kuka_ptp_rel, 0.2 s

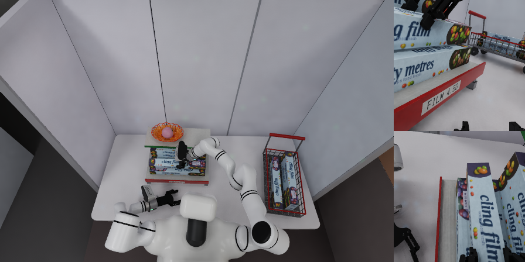R joints 84 115 -103 -28 -108 -63 118, 434 116 164, 11 50 -86, 99 3 15, 37. L joints -14 -123 30 26 122 88 -54, 286 103 37, 43 -84 -33, -84 -50 19, 62. Camera -151 11 1329, 57 1 -82, 5 -100 3

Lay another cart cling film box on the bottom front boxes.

R: PTP_REL {A1 0.36, A2 0.12, A3 0.08, A4 0.76, A5 0.10, A6 0.14, A7 0.12}
R: GRIP(53.7)
